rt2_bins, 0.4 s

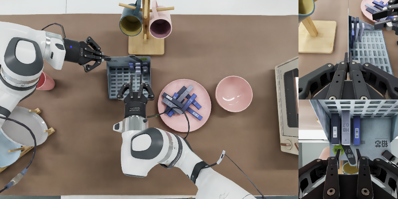R 606 46 126, 94 0 -35, 0 100 0, 32. L 683 157 132, 1 -77 -63, -100 -1 0, 3. Camera 439 -1 854, 12 0 -99, -1 -100 0

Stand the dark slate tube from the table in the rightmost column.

0 109 128 134 129 186 128 164 128 128 128 128 128 128 255
